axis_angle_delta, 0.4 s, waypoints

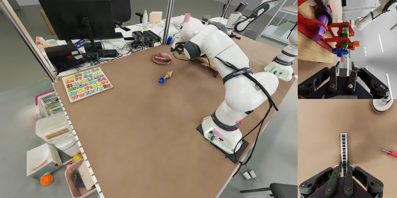R 555 -490 14, -2 -4 -100, 28 96 -4, 20. L 384 53 184, -92 -40 -6, -6 0 100, 46. Camera 4 1086 669, 47 -45 -76, -62 -78 7

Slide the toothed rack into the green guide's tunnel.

right position: -1.1 2.2 7.0; rotation: 0.52 -0.15 -0.84 7.4; gripper: 0.0
left position: 0.2 -2.5 9.2; rotation: 0.60 0.24 0.76 8.1
